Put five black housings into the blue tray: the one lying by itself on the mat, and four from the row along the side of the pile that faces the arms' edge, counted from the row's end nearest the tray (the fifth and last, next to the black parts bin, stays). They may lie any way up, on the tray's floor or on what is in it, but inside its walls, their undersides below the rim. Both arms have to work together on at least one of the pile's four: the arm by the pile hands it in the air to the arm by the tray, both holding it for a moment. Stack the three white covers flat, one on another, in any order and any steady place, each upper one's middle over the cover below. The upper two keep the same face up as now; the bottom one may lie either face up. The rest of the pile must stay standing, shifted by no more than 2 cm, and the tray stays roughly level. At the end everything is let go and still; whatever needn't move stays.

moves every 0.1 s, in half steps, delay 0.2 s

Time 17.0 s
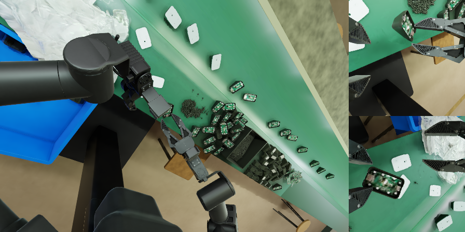C620 R550659181468572562590501544042e593601063 L527651201515576437411483458056e432590226

R487498523504490501490 L524494514499504502500
R483498522504488501490 L523494513500506503500
R484498523503488500490 L527492511499506502500
R488498521503490500490 L521492509499506502500
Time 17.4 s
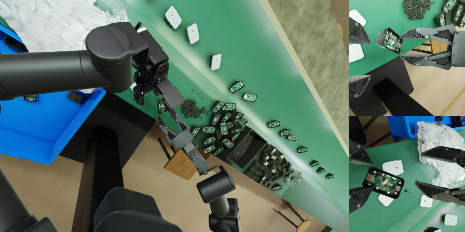C620 R546659186462570561585501553042e595602070 L533649204511575435409481463056e442593228

R491498518503492500490 L517496508e526486516
R492498514502492501490 L515496507499504502500e522482517
R490496513502494501490 L511496509
R493498515503494500490 L512496507499504502500
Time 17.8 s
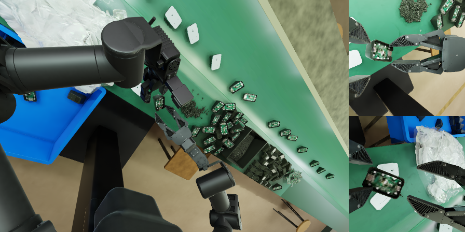C620 R544659189457569559581501558042e596603074 L536648205508574434408480466056e447592229

R490498513503494500490 L513496506
R494498511 L509498505
R495498506 L503498502e507486511
Le503486510
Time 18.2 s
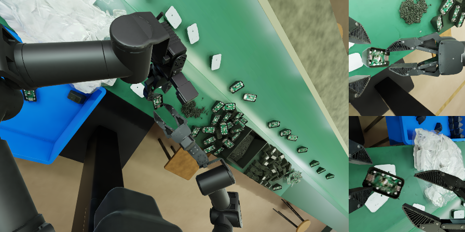C620 R543658191456568558580500561042e597604076 L539647207507574433408479467056e450591231

L499500504
hold
hold
hold
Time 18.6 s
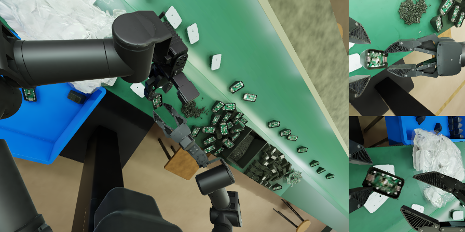C620 R543658192456568558579500561042e597604076 L539647207507574433408479467056e451590232

hold
L501512493501504498500
L501522486502506494500
L500528477
L497526478
L501520480
L502516484e505496504
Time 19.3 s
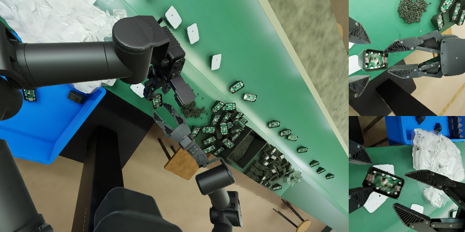C620 R543658192456568558579500561042e597604076 L539652204507575434407482469056e451591231

L500508490499500502460e503494505
L498502499500500503460
L499500502502500501460
L499502502500500500460
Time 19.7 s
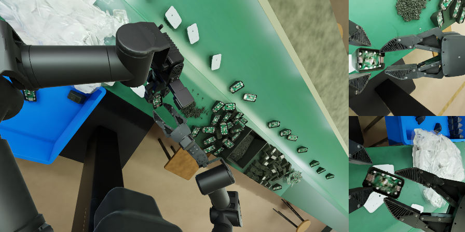C620 R543658192456568558579500561042e597604076 L539653202507574433407481470041e451591231

L499502502500500500460
L499502502500500500460
R501500498500498500523
R501500498500498500523
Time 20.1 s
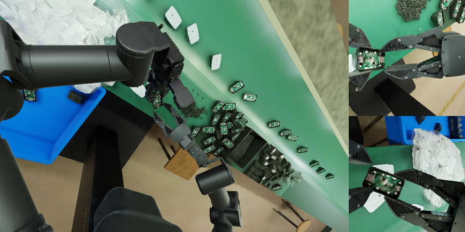C620 R543658192456568558579500561041e597604076 L539653202506574433407481470041e451591231

R500498500500500500520
R500498500500500500508
R509488489497510500500 L483500509501494498490
R519476479497520500500 L467502519502490497490
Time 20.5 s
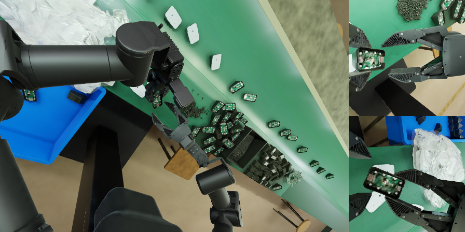C620 R543658192456568558579500561062e596604075 L539654202506575434407481470041e449591231

R523474475496524499500 L446504510504486495490
R525480472496524499500 L435506492505484494490
R518482481497518500500 L440508485502486497490
R518490481497516500494 L443508478501486496490
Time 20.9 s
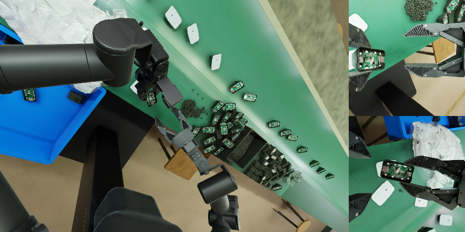C620 R548654188466570562588500548062e594604071 L530655204515576437409485460041e438587230

R522490482498516499494 L443508469502484494490
R523492477496518499495 L431510465504484495490
R514494486497512500500 L454506474502490497490
R514496488499512502500 L456506472502490497490
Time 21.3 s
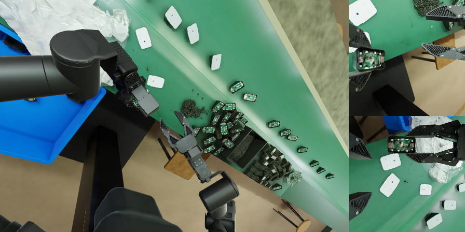C620 R552652183474572564593500537057e590605067 L518657199526577441414490449041e423579226

R524500483497516500500 L449506467502486494490
R525502479496518499500 L430510459502484497490
R517500485498512499500 L452508467501490498490
R514502486499512502500 L451506468500490497490
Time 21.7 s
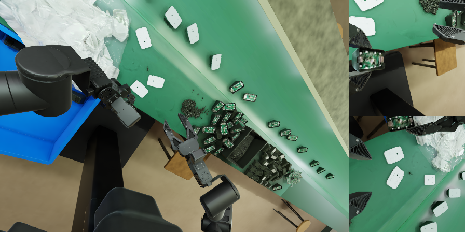C620 R556652181481573565596500528057e586606063 L509659195534578447420495441041e412568223

R522504482497516500500 L444506471502486494490
R525506479496520499500e485498480 L423512464501484498490
R514502486497512500500e499494489 L448508472498490499490
R517504482497512500500 L448506476498490499490
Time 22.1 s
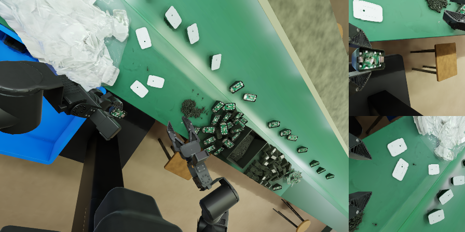C620 R560652178488574566599501517057e582607060 L498660190542577452426499433041e406556219

R520504478497516498500 L441506478501488496490
R518506474496518499500 L422510473500488500490
R511504483497512500500e495492483 L447506480499492502490
R515504478500510500500e509470469 L446506488499492502490
